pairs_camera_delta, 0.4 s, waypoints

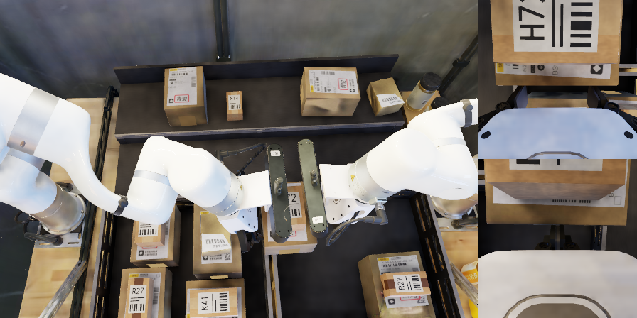R 175 114 777, -27 44 86, -7 -90 44, 0. L 36 129 788, 37 38 85, 5 90 -43, 82. Camera 988, -2 -43 -90

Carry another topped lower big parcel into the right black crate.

R: position x=+43 y=+56 z=-32 rotation rx=+0.2 ry=-0.8 rz=-0.1 | L: position x=+54 y=+53 z=-32 rotation rx=-0.1 ry=+1.2 rz=-0.3 grip=-1
